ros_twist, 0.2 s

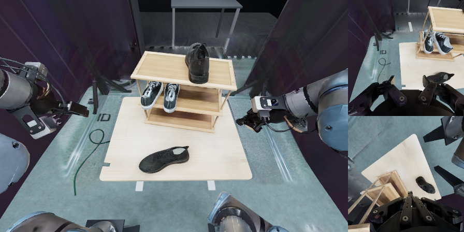R 375 -252 322, 28 43 -86, -86 50 -3, 0. L 374 346 379, 40 -7 -91, -12 -99 3, 85. Camera 81 10 746, 61 -1 -79, -1 -100 1

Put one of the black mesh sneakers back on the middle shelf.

right_twist: {linear: {x: 0.003, y: 0.075, z: -0.061}, angular: {x: 0.63, y: 0.85, z: -1.17}}
right_gripper: {position: 0.000}
left_twist: {linear: {x: 0.002, y: 0.006, z: 0.013}, angular: {x: 0.01, y: -0.04, z: 0.05}}
left_gripper: {position: 0.085}
